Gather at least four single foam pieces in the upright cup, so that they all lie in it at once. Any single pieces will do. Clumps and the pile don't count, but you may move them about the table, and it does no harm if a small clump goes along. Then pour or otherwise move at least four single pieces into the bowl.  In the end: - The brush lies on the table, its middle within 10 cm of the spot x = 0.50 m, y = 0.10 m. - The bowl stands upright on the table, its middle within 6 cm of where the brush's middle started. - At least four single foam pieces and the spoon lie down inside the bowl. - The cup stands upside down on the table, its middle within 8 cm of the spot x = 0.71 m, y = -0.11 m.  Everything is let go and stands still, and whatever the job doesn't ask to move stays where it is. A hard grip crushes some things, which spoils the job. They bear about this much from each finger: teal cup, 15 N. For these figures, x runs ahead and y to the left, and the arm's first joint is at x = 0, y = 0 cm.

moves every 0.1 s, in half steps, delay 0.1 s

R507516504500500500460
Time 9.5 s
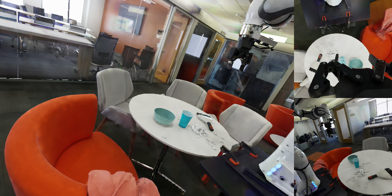C522 R626515448508599490407504464088e693439359

R514534509500498500460
R531578521501496503460
R548614533503494503460
R565646540503492503469
R574662543506492502479
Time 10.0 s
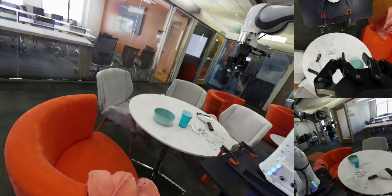C522 R629526451507599490407503464051e693439360

R578666545506490502488
R578666545506490502500
R578664545506490502500
R577664546506490502500
R575666546504490501500
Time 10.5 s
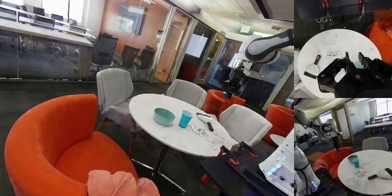C522 R642557458504600494408502460034e690438368

R575668548504488501500
R574670550504488501500
R574670550504488501500
R576672550502490501500
R574674552502490501500
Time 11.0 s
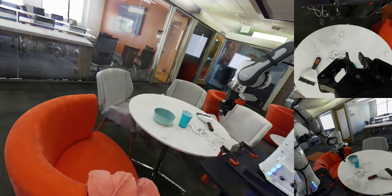C522 R654587465502600498410501456034e682440390

R571674553501490503500
R568674556501492503500
R558658553501492503500
R545642549501492503500
R529606541501494504500
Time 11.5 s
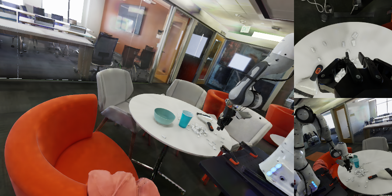C522 R668616472502600499413501452034e675452419

R516574535
R506540527
R499518521
R497504516
R498498514
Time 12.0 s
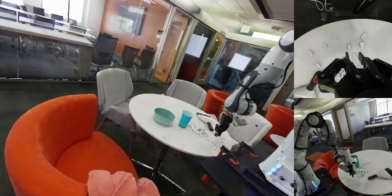C522 R671628475501600499413500450034e677462432

R498498512
R501498511
R501498509
R503500505
hold
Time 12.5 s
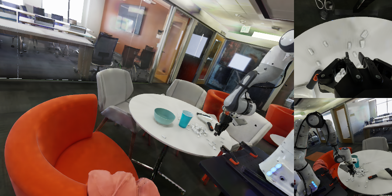C522 R671628476500600499414500450034e677462432

hold
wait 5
R501506498
R503512497
R504512495
R506516496
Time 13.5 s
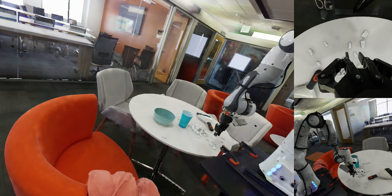C522 R671629476500600500414500450034e678463433

R506518496
R505516497
R505516497
R505516497
R505514497
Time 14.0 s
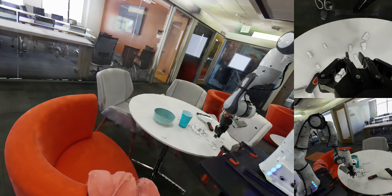C522 R672632475500600499413500450034e678465435

R505516497
R505518497
R505516497
R504516499
R504518499
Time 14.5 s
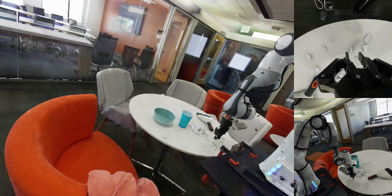C522 R673634474500600499413500450034e678467437

R503516499
R502518501
R502518501
R501516503
R501518503
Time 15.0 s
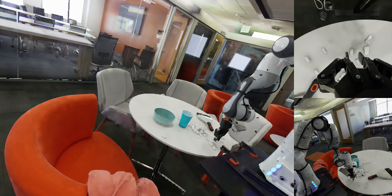C522 R673637474500600499413500450034e679470439

R499518502
R499518502
R499516502
R499516502
R501514503
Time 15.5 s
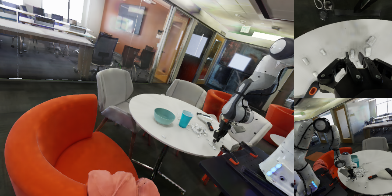C522 R673640474500600499413500450034e679472441

R501512503
R501510503
R499510502
R499510502
R499510502
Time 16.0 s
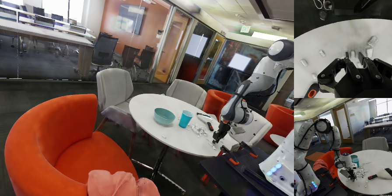C522 R673642474500600499413500450034e679474442

R499510502
R501510503
R501508503
R501508503
R499508502
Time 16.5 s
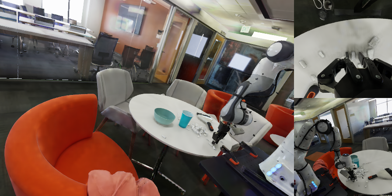C522 R673644474500600499413500450034e678476443

R499510502
R499512502
R500500500
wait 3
R500500500500500500466
R500500500500500500466
R501496498500500500469
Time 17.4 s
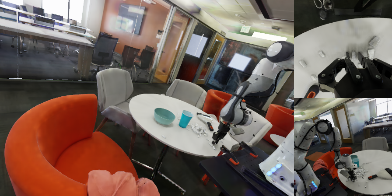C522 R674644474500600500413500451026e679476444

R499498496498500499479
R497498495498500499489
R497498495498500499492
R497498495498500499492
R497498495498500499492
R498498493
R498498493
R500498494
R500498494
R500498494
R500498494
R500498494
R500498494
R500498494
R499498496
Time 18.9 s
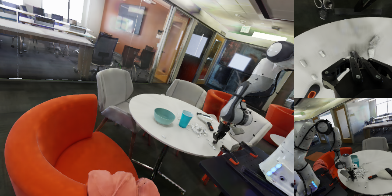C522 R674644474500600500413500450009e679476444

R501498496
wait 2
R504498501
R503498503
R503482503
R503464503
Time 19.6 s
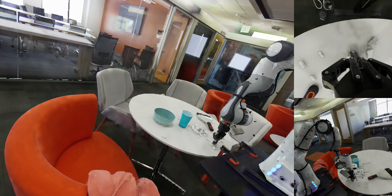C522 R673644473500600499413500450009e678475443

R492422512
R479382520
R443364538504496501492
R415358552504494501492
R389374562504492501492
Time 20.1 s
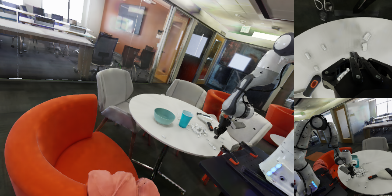C522 R670632476500600498414499450009e676466435

R376392569504492501492
R374408576504492501492
R376420583502492501492
R380426589503492499492
R383428594503490499492
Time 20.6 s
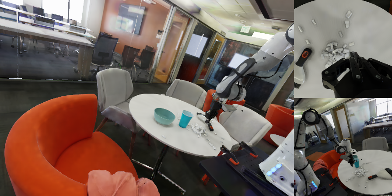C522 R645612486499600498416498445009e668455422

R383430599503490497492
R383430600503490497492
R400488591503490497492
R418548583505492497492
R452608562503494497492
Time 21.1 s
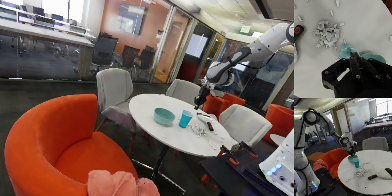C522 R623599499498600499419498441009e662456421

R478644548501496496492
R489632541
R491604539506498500492
R489568539508498501492
R488540538508498502492
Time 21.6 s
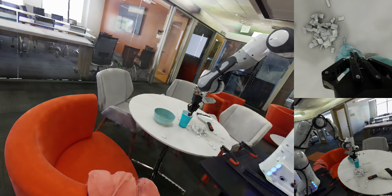C522 R620617501501600497420499440009e655467430

R489522534508498502492
R489514532508498502492
R490512530508498502492
R491512528506498502492
R493514527506498502492
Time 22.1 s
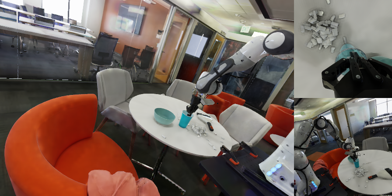C522 R619619502501600498420499440009e654470432

R494514523
R497512516
R499508510
R501502504
hold
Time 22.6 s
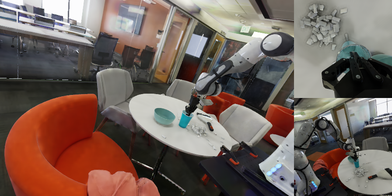C522 R618622505500600500421500439009e655472434

R499496497
R499496496
R499496496
R501496496
R503496497
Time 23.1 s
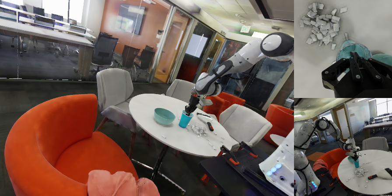C522 R618622506500600500421500439009e655472434

R503496497
R503496497
R503496497
R503496497
R503496497
R503496497
R503496497
R503496497
R503496497
R503498497
R503498497
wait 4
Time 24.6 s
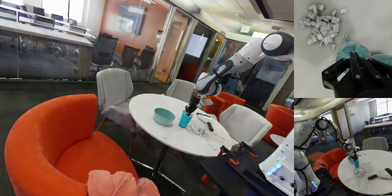C522 R618621505500600500421500439009e655472434

hold
R500500500500500500514
R498500499500500500513
R498500499500500500513
hold
hold
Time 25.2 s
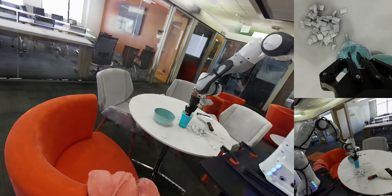C522 R618621505500600500421500439022e655472433

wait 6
R500484500
R500468500
R515428492
R528396484
R570408460500496500500
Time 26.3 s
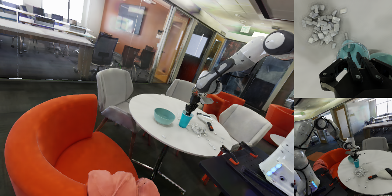C522 R618616506500600500421500439022e656469432

R605432436500490500500
R634476418498484499500
R649510412500482500500
R650528417502482501500
R644536419504482501500
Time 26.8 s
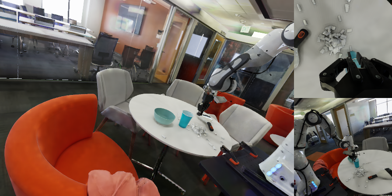C522 R638608495501600498423500436022e665457424

R627550426503482503500
R614560436505482504500
R577574458505486504500
R543586478505490504500
R513580498503492503500
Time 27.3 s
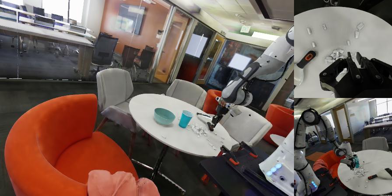C522 R661618481502600498427500432022e673456425

R497570509503492503500
R491550516503492503500
R491532522505494504500
R494520525505494504500
R494514525505494504500
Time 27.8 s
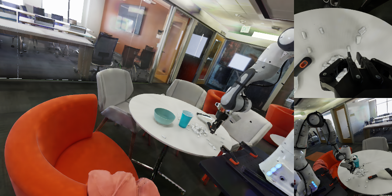C522 R662627478502600498428500431022e673462431

R494512523503494503500
R495514522503494503500
R496514518
R500512513
R500508506
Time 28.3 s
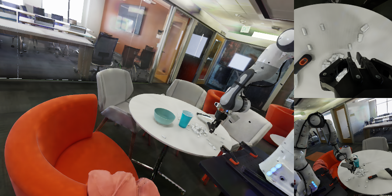C522 R662627481501600500429500429022e673463432

R499504502
hold
R499496497
R499496497
R501496498
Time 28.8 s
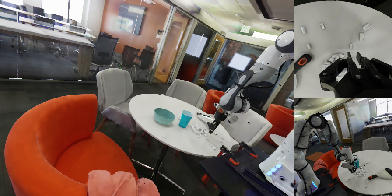C522 R662629481500600500430500429022e674464434

R501496498
R501496498
R501496498
R501496498
R501496498
R501496498
R501496498
R501496498
R501496498
R501496498
R501496498
R501496498
R501498496
R501498496
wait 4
R504524495500508500512
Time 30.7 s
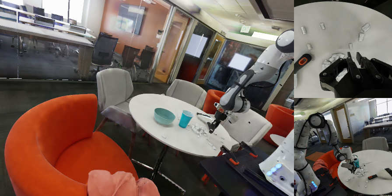C522 R662628481500600500430500429022e674464433

R507544492500514500512
R509558490500518500510
R508556494500516500500
R506558500500512500500
R504554508502508501500
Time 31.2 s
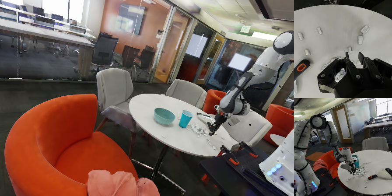C522 R663632478501600499426500433034e673466435

R502552513502508501500
R502550513502506501500
R502548513502506501500
R500546513502506501500
R500544513502506501500
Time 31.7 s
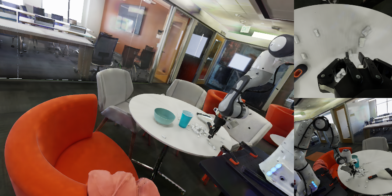C522 R663637478501600499425500433035e672470439

R500544513502506501500
R500538513502506501500
R500534513502506501500
R500528513502506501500
R500524513502506501500
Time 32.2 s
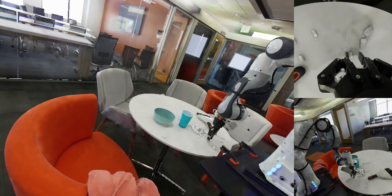C522 R663640478501600499425500434035e672473441

R500522513502506501500
R501522511501506503500
R501522509
R500518506
R499510504
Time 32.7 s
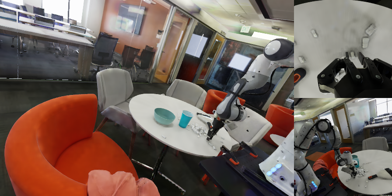C522 R663642479501600500424501436035e672475442

R497502501
R496496501
R498494499
R499494497
R501494498
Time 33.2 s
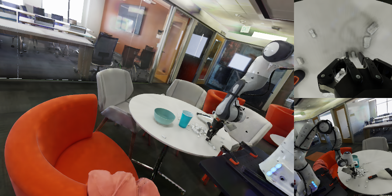C522 R663644480500600500423500436035e673477443

R501494498
R501494498
R501494498
R501494498
R501494498
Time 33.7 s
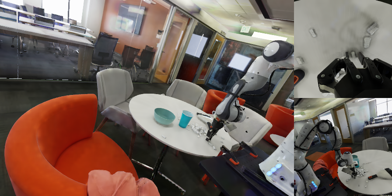C522 R663644480500600500423500436035e673477443

R501494498
R501494498
R501496496
R502496494
R502498494
R501500496
hold
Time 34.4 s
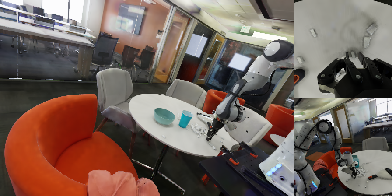C522 R663643479500600500423500436035e673476443

hold
hold
R500500500501500498466
R500500500501500498466
R500500500501500498469
R500500500501500498479
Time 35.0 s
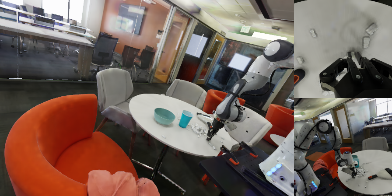C522 R663643479500600500423500436017e673476443

R500500500501500498488
R500500500501500498493
R502500501501500498493
R502500501500500500493
hold
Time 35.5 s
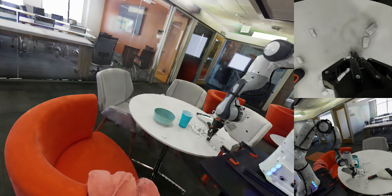C522 R663643479500600500424500435008e672476442

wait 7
R500484500
R500466500
R487424506
R475386511
R443366526498496499493
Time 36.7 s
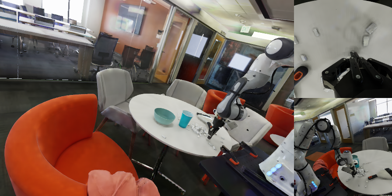C522 R663639481500600501423500436008e672472440

R414360537
R388372547498494499493
R376390556499494497493
R375406566499494497493
R376418575499494496493
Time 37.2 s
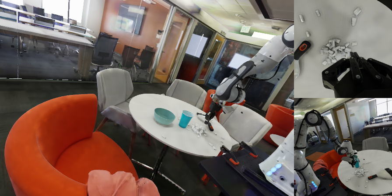C522 R646615489498600501426499433008e670458426

R379424580499492496493
R380426583497492495493
R397482576497494495493
R410536567500496494493
R442600548500496494493
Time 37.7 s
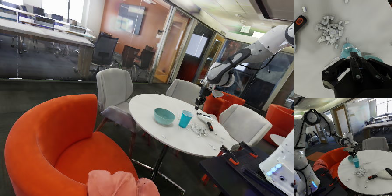C522 R624599501497600500429498430008e664457423

R466644533498498493493
R481638525
R486616525
R486578525
R486550525
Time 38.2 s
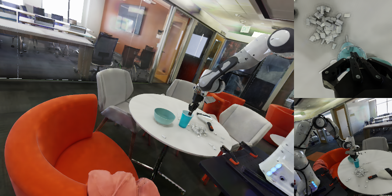C522 R620616503499600498429498430008e658467431

R486530523
R487522519
R491520516
R491522514
R491522514
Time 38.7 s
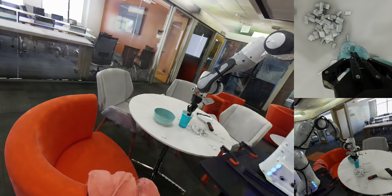C522 R620619505499600498429498430008e657470433

R491522514
R492520512
R491516508
R494510504
R497502503
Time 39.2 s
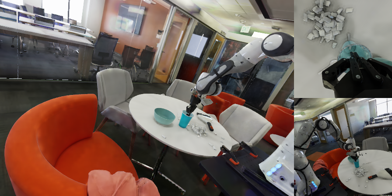C522 R619621506500600499429500429008e656472435

hold
R502494501
R503496499
R503496497
R504496495
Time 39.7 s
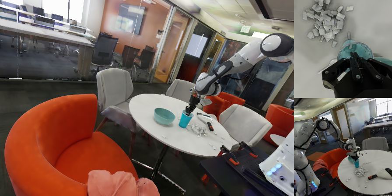C522 R618622507500600500429500429008e656473435

R502496494
R502496494
R502496494
R502496494
R502496494
R502496494
R502496494
R501496496
R501496496
R501496498
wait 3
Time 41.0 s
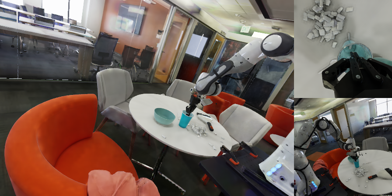C522 R619621506500600500429500429008e656472435

hold
hold
R500502500500500500514
R500502500500500500514
R500502500500500500513
hold
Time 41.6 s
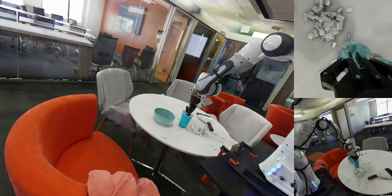C522 R619621506500600500429500429019e656472434

hold
hold
hold
hold
hold
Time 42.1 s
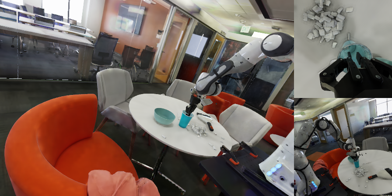C522 R619621506500600500429500429022e656472434

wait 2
R499484502
R499466502
R516426501
R536390499
R587404499498496499500
R632432497498494499500
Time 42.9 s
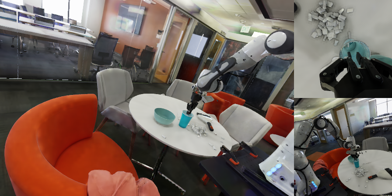C522 R620614508500600501429501430022e658468432

R666478496497492501500
R678516495497490501500
R673534498499490502500
R663542503501490503500
R654542506501490503500
